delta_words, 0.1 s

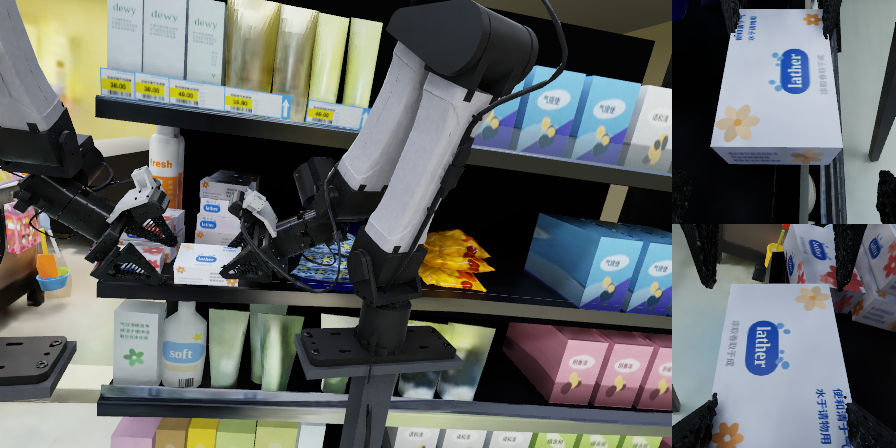R -140 235 601, -86 51 4, -14 -31 94, 55. L -239 235 581, 76 57 32, 17 30 -94, 94. Camera 282, 3 24 97, 99 -14 0

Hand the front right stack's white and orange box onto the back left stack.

R right 3 up 3 near 1 tipaway 1 tipleft 1 close 6 L right 0 close 1
